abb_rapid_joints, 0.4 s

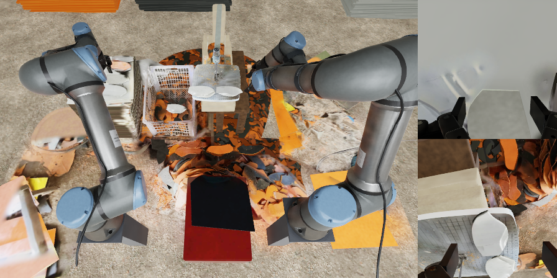R joints -71 -117 -107 -30 116 121, 604 -195 79, 8 49 -87, -99 17 0, 87. L joints -68 -147 -62 -60 90 -51, 792 561 -53, 0 1 -100, 95 -31 0, 72. Camera -171 -28 936, 49 1 -87, 0 -100 -2
T_ROB_R: MoveAbsJ [-71.4,-116.6,-107.4,-30.5,115.8,121.3], vmax, fine, tool0;
T_ROB_R: g_MoveTo 87.3;
T_ROB_L: MoveAbsJ [-68.1,-147.4,-61.9,-60.5,90.4,-51.1], vmax, fine, tool0;
T_ROB_L: g_MoveTo 71.9;

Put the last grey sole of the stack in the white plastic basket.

T_ROB_R: g_MoveTo 87.4;
T_ROB_L: MoveAbsJ [-68.1,-147.7,-61.8,-60.5,90.4,-51.1], vmax, fine, tool0;
T_ROB_L: g_MoveTo 71.6;
